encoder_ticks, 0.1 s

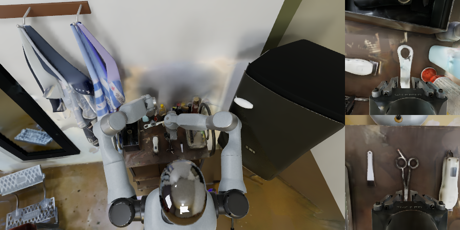R joints -144 -85 82 79 0 25 -48, 507 18 16, 6 7 -100, -6 100 7, 18. L joints 137 74 -63 -66 105 -30 -43, 626 128 65, 12 -6 -99, 97 21 10, 32. Camera -140 37 1277, 57 -3 -82, -6 -100 0
409,1086,2979,2943,2045,2332,1501,18,3604,2893,1331,1294,3247,1707,1564,32

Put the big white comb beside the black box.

431,1097,2985,2959,2049,2344,1496,19,3574,2850,1320,1197,3217,1672,1650,0
